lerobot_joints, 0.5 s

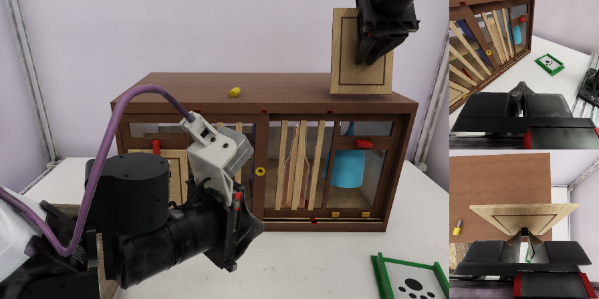R joints 13 101 125 -64 9 7, 429 -233 362, 78 1 -62, 1 -100 0, 14. L joints -67 78 23 50 -19 -1, 200 -29 164, 66 -75 -9, -75 -66 -1, 0. Camera -145 6 425, 92 2 -40, 2 -100 0
{"right_j1.pos": 12.9, "right_j2.pos": 101.1, "right_j3.pos": 125.2, "right_j4.pos": -63.7, "right_j5.pos": 9.3, "right_j6.pos": 7.5, "right_grip.pos": 17, "left_j1.pos": -67.3, "left_j2.pos": 78.1, "left_j3.pos": 22.9, "left_j4.pos": 49.9, "left_j5.pos": -18.8, "left_j6.pos": -1.4, "left_grip.pos": 0}

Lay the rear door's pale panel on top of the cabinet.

{"right_j1.pos": 12.4, "right_j2.pos": 106.0, "right_j3.pos": 131.3, "right_j4.pos": -67.2, "right_j5.pos": 8.2, "right_j6.pos": 7.2, "right_grip.pos": 9, "left_j1.pos": -67.3, "left_j2.pos": 78.1, "left_j3.pos": 22.9, "left_j4.pos": 49.9, "left_j5.pos": -18.8, "left_j6.pos": -1.4, "left_grip.pos": 0}
